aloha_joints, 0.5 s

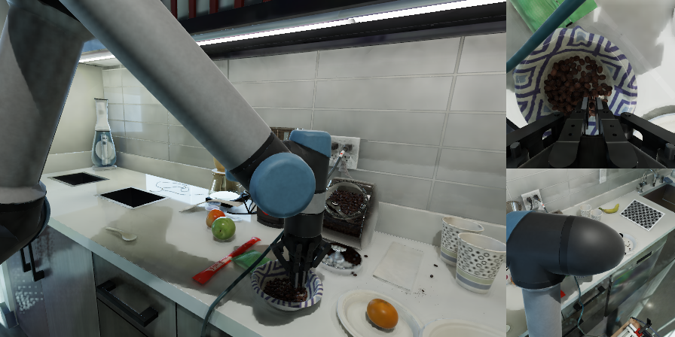R joints -229 -68 113 -135 -90 -94, 452 -317 51, 0 0 -100, 70 -71 0, 7. Camera 4 -458 378, 84 49 -21, 51 -86 4
[-3.999, -1.180, 1.977, -2.365, -1.568, -1.640, 0.09]

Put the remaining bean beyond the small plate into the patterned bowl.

[-3.998, -1.174, 1.987, -2.379, -1.568, -1.638, 0.00]
